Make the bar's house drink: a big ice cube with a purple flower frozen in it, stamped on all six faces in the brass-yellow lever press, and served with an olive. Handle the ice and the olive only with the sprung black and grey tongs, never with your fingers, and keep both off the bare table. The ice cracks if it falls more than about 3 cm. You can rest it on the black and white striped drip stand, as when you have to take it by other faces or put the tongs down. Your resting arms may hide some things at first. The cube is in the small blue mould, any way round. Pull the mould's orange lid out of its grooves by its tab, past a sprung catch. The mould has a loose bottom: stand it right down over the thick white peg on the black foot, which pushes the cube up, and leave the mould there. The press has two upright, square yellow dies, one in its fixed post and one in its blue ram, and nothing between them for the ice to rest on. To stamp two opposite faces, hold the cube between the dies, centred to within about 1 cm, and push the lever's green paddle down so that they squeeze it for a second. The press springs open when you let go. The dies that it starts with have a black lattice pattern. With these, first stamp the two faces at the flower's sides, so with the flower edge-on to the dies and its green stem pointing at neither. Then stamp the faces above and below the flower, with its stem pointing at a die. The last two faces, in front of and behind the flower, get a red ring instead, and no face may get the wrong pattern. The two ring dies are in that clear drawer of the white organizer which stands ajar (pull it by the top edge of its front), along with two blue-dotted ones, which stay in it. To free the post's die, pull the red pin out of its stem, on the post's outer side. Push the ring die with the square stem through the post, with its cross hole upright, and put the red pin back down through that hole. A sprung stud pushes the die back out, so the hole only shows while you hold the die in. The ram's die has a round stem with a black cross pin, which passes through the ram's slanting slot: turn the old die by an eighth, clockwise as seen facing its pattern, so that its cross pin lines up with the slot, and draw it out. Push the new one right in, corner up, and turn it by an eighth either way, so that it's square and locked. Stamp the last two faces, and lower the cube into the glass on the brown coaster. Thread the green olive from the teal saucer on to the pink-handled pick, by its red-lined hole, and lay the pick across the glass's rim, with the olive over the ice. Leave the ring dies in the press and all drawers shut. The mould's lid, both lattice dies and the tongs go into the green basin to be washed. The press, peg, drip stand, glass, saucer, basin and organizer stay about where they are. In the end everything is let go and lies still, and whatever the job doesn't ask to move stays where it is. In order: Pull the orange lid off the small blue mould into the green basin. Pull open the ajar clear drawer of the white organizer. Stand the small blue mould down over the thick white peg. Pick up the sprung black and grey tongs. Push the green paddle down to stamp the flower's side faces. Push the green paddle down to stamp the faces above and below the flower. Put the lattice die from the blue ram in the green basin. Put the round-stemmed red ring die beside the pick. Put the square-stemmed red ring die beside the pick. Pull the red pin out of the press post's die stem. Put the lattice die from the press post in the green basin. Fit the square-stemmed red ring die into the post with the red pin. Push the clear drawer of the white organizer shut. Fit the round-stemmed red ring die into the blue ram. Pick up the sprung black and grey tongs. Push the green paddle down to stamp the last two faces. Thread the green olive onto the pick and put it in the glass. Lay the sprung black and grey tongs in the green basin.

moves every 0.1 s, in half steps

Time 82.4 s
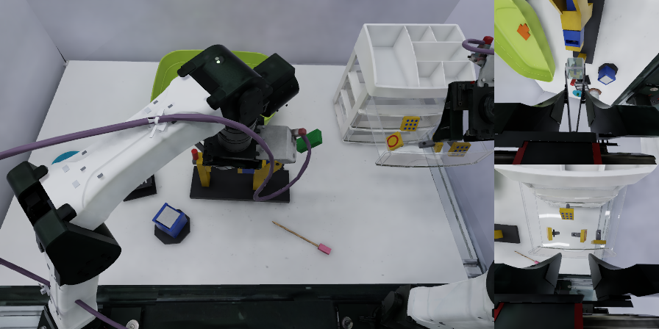C561 R605618334499586551600499503059 L487623327496596527494526404042

L496492500
L497494499
L497494497
L498496496
hold
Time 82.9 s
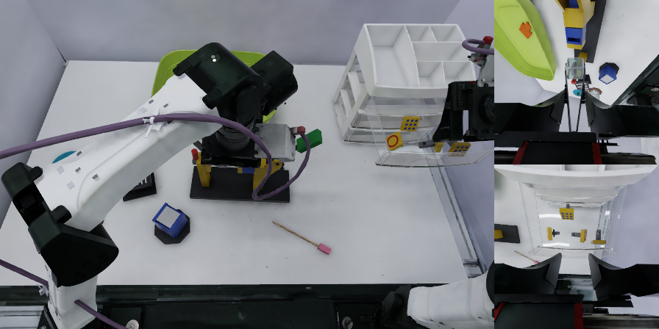C561 R605618334499586551600499503059 L486622327496596528494528404042

hold
L500506500
L502506499
L502506499
L500506500
L500506500
L500506500
L500506500
L502506499
L502516504496500500490
L501526508491498499490
L501538513487498499490
L504548516482498499490
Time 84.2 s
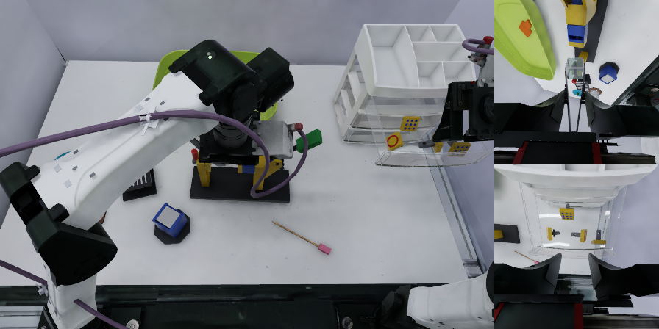C561 R605618334499586551600499503059 L485622328496596527496527404042

L509556516478500498490
L512556514478502498490
L515542511481504497490
L510528509485506495490
L507520506487506494490
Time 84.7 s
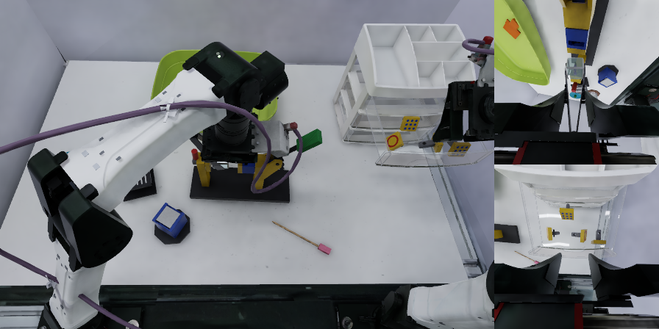C561 R605618334499586551600499503059 L485630331495598519498519402042

L502520504487506494490
L503518503488504496490
L501520502488506498490
L498522501488506498490
L497520499488506498490
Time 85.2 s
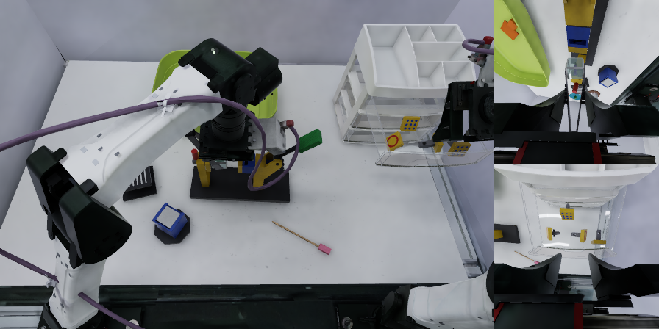C561 R605618334499586551600500503059 L484631332496599516498516401042

L497518497491504499490
L498518496491504499490
L501516493492504501490
L501514493492504501490
L500514494492504501490
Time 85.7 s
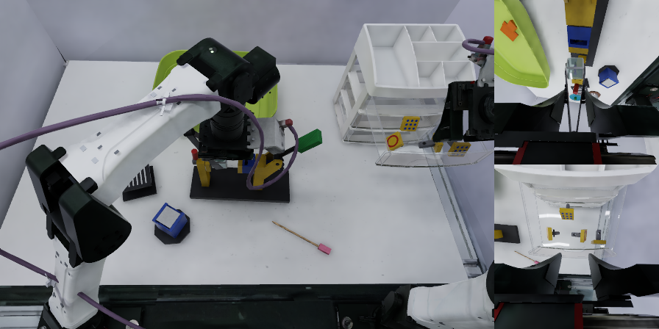C561 R605618334499586551600500503059 L484631333497599516497516401042

L500512494492504501490
L500512494492502501490
L500512494494502500490
L499510492
L498504494
